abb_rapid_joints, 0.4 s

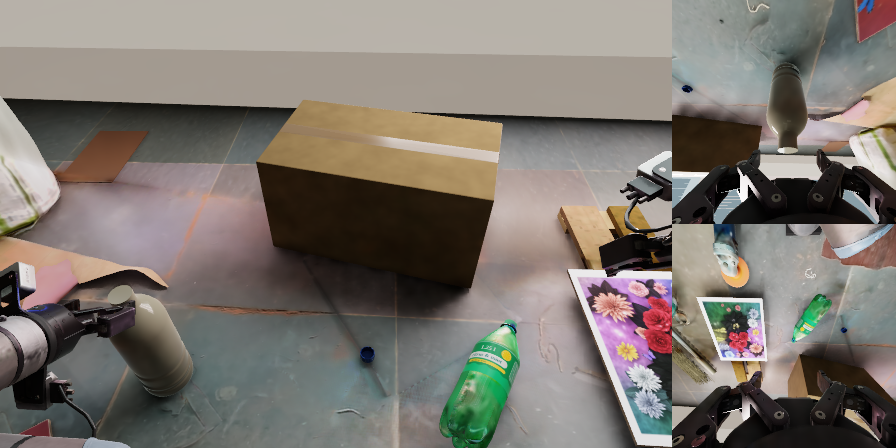R joints 44 -127 111 -95 -71 -41, 370 -358 426, 47 -2 -88, 2 100 -1, 88. L joints 87 -124 146 -163 -90 1, 402 408 299, 78 -3 -62, 4 100 0, 88. Camera -8 -3 866, 72 6 -69, 3 -100 -5
T_ROB_R: MoveAbsJ [43.7,-126.8,111.0,-94.8,-71.0,-41.1], vmax, fine, tool0;
T_ROB_R: g_MoveTo 87.6;
T_ROB_L: MoveAbsJ [87.5,-124.0,146.0,-163.2,-89.7,0.8], vmax, fine, tool0;
T_ROB_L: g_MoveTo 87.6;

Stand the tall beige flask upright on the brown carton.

T_ROB_L: MoveAbsJ [87.9,-110.7,145.6,-176.2,-90.0,1.0], vmax, fine, tool0;
